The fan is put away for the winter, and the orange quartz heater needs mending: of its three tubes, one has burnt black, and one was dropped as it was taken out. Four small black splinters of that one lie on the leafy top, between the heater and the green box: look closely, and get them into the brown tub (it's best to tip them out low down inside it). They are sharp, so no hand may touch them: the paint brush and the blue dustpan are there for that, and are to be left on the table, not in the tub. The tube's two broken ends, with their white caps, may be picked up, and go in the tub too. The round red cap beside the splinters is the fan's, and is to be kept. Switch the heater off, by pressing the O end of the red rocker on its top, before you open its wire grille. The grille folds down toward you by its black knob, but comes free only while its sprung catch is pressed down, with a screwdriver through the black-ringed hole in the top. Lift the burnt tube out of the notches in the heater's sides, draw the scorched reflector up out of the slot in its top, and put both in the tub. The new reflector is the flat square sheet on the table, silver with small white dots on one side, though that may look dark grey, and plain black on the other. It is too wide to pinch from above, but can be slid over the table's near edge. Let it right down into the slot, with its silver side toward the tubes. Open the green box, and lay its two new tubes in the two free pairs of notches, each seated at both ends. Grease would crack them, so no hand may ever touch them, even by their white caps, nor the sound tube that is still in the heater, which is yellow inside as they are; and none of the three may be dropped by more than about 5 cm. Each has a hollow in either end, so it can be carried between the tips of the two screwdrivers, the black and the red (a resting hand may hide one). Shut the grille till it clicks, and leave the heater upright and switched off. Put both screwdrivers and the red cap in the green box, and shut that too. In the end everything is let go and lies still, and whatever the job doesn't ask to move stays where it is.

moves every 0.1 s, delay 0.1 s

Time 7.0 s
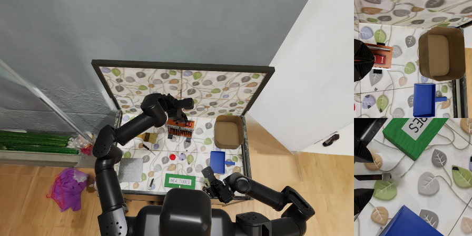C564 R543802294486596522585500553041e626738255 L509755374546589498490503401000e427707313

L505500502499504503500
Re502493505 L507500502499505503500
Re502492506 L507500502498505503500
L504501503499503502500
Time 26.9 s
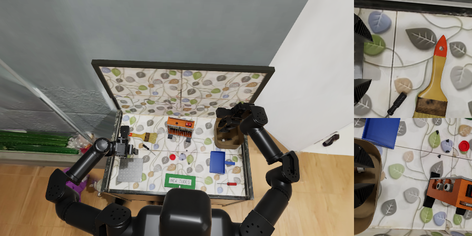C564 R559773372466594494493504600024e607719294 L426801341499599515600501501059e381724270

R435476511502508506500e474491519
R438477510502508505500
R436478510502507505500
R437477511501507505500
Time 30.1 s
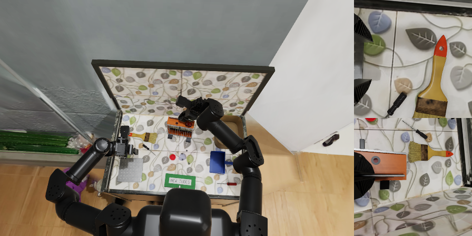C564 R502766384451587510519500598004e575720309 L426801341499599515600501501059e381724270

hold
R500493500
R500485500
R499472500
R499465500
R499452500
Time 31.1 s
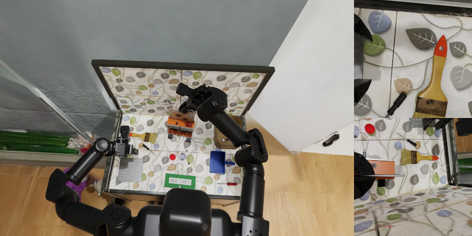C564 R503737384451587509519500598004e573704311 L426801341499599515600501501059e381724270

R499469501e496474499
R499486500e499484499
R500494501
hold
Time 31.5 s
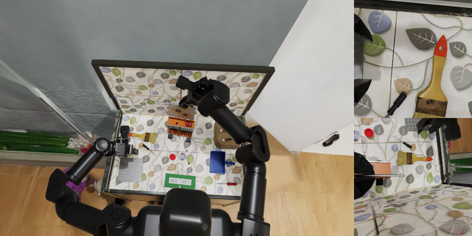C564 R502726384451587510519500598004e571695311 L426801341499599515600501501059e381724270

hold
hold
R511500499501499500497
R522500498502499500497
R542501496504498500497
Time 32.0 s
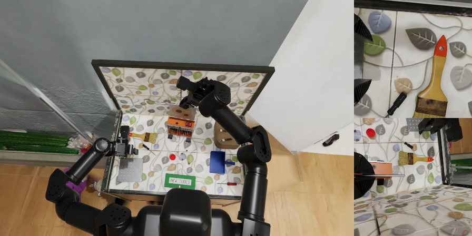C564 R505726383451587510518499598004e575696310 L426801341499599515600501501059e381724270

R552500493506496500497
R561500493507496500497
R562500491507496500497
R563500491507496499497
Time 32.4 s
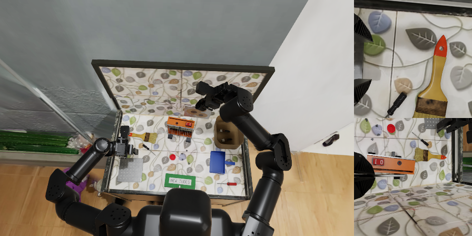C564 R527726381451586516513490599004e595700303 L426801341499599515600501501059e381724270

R563500492507496499497
R562503492507496500497
R563507491507496500497
R557521490513498499497
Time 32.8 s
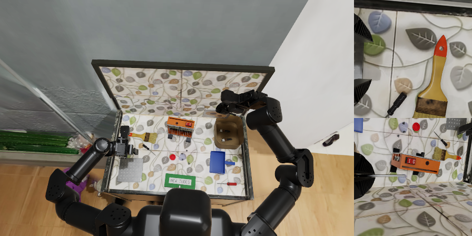C564 R553727377451585522507479598004e614704289 L426801341499599515600501501059e381724270

R551532491518499499497
R541543486517499499497
R534547487517500499497
R521547488513499499497
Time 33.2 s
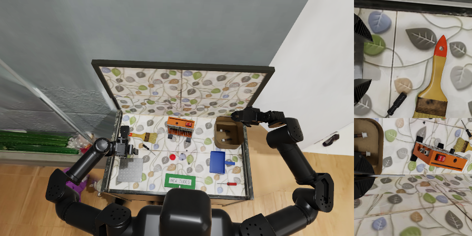C564 R573740374452577543505454589004e629710269 L426801341499599515600501501059e381724270

R511544489509499500497
R503542490508500500497
R502543490507500499497
R499542491507499499497
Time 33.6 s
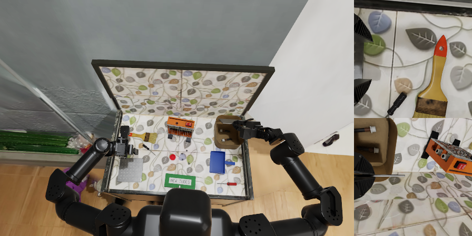C564 R578756371453569555505440580004e634711256 L426801341499599515600501501059e381724270

R500542492507500500497
R500540492507500500497
R500539492506499499497
R500537494506500499497
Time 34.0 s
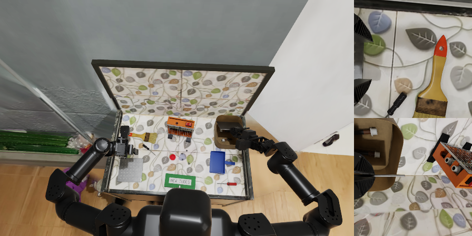C564 R577771369453562563504430572004e635713252 L426801341499599515600501501059e381724270

R501536495506500500497
R498531495504499500497
R500526498502500500497
R499513500501500500515
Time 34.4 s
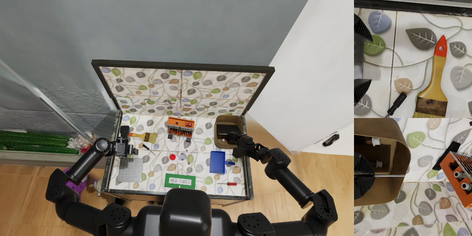C564 R577784367454557568503425566004e634716252 L426801341499599515600501501059e381724270

R500505499500500500515
R500500500500500500512
R500501500500500500505
hold
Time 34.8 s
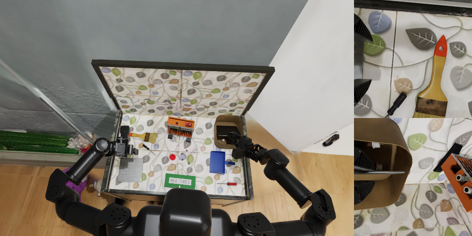C564 R577786367454557568503424565017e634717252 L426801341499599515600501501059e381725270

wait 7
R504493495 L500510499
R508486490 L500520497
R511482488 L500522496
R509481488 L500519496
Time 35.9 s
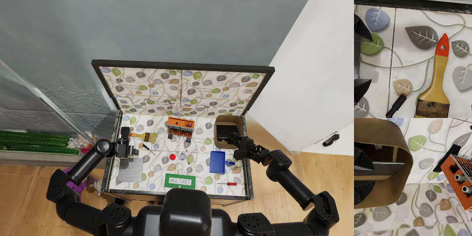C564 R579783364454557568503425566017e635715250 L426806340499599516600501500059e381726270

R505488493 L500516498
R501495498 L500516498
L500510494
L500504488
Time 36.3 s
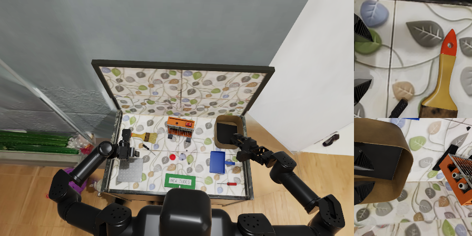C564 R581780362454557568503424565017e636711247 L427812340500599515600500500059e382727269

L498501482
L498501477499498500500
L499501471
L500501467
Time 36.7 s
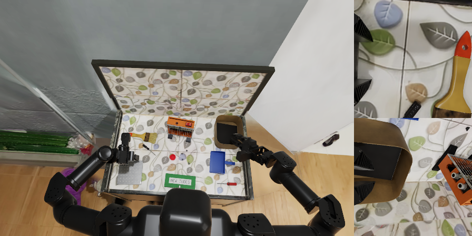C564 R581780362453557568503425566017e636711247 L426812333499599515600500502059e379725265

L500502476
L500503479
L500502479
L500502477
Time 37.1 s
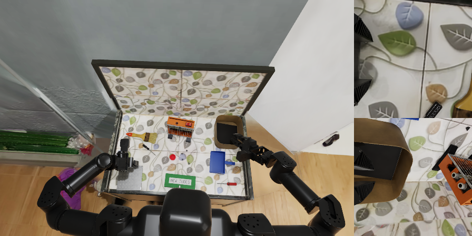C564 R581780362453557568503425566017e636711246 L426812325500599515600500503059e376720260

L500502482
L501502485500502500500
L501502488500503500500
L501502488499503500500
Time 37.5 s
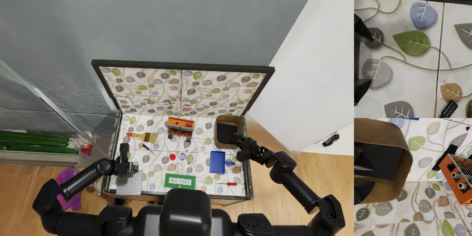C564 R581779362453557568503425565017e636711246 L427812319500599516600500501059e375716256

L501501489
L501501490499502501500
L501501490499503501500
L501501491
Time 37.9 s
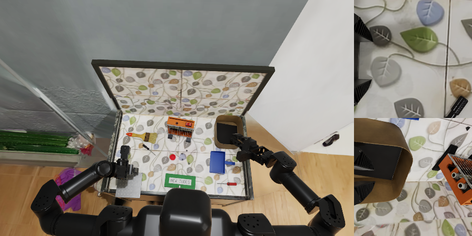C564 R581779362453557568503425565017e636711246 L428812316500599515600500498060e374715255

L499502494
L499502497
L499501497
L499501497
L498501498
L498501498
L499501498
L499501498
L499501498
L499501498
L499501498
L499501498
L499501498
hold
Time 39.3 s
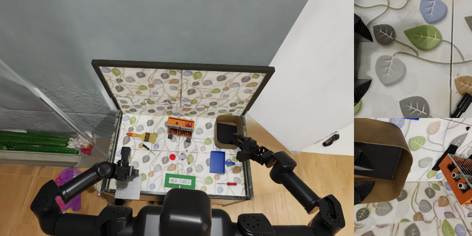C564 R581779362453557568503424565017e636711246 L428812314500599515600501496060e374715255

hold
hold
hold
L500488501
L500477502
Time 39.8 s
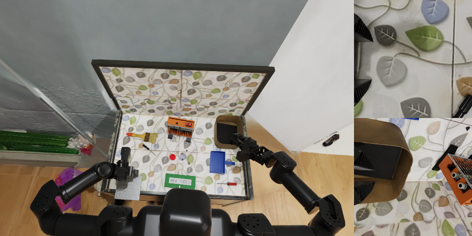C564 R581779362453557568503424565017e636711246 L427812314500599515600501496060e374714255

L500474502504498497500
L500477498507495495500
L498486490510491494470
L501495484511489491470
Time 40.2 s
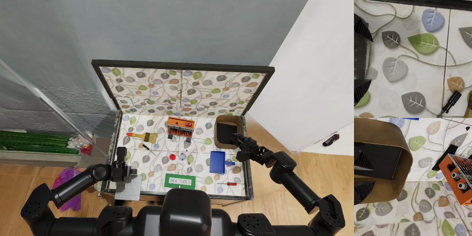C564 R581779362453557568503424565017e636711246 L427803313505598521600495502056e373704249

L501499478510489490478
L500500478510489491492
L500500478510488491500
L501501477510488490500
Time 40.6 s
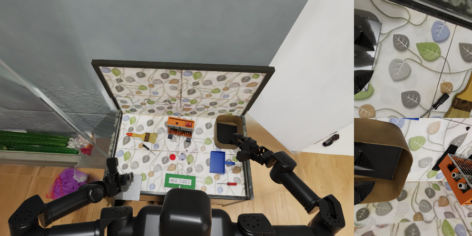C564 R581779362453557568503424565017e636711246 L427801307513591539596479516031e373689238

L500501477510488489500
L500502477509488490500
L499502477509487490500
L501502478510487489500
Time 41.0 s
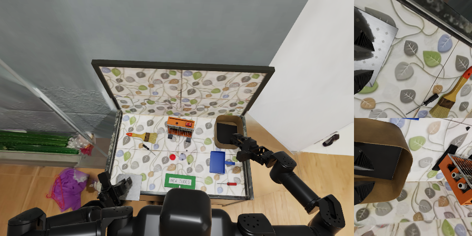C564 R581779362453557568503424565017e636711246 L427800300518580557588461527030e374686234

L500503477510488490500
L500503477509488490500
L500503477509488489500
L500503478510488490500
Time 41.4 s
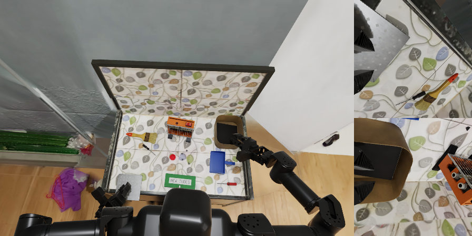C564 R581779362453557568503424565017e636711246 L427800293518566573575443533030e373696235

L500503478510489490500
L502503478510489489500
L501503479510489490500
L503502479510489490500
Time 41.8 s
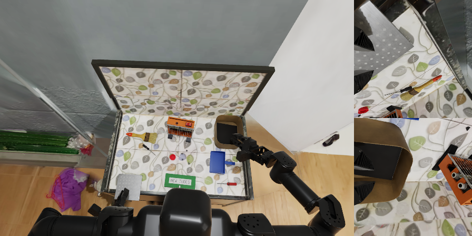C564 R581779362453557568503424565017e636711246 L426799285514550585559426534030e373715238

L502501480510488490500
L497499479513485489500e514521448
L494498474515482488500e517519441
L490497472516480487500e521514436
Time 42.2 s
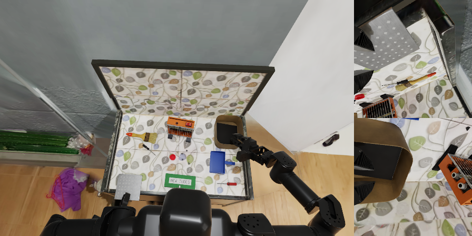C564 R581779362453557568503424565017e636711246 L428800280511538592545416530030e376726230

L488499473515479488500e524510436
L488501479514481490500e526507443
L491506486512485491500
L494510490512487491500
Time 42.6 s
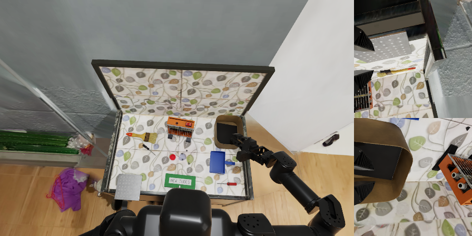C564 R581779362453557568503424565017e636711246 L426800271493519598522404520030e385731209

L496514495510489492500
L497515499508491494500
L497513502507493496500
L497510502505495497500
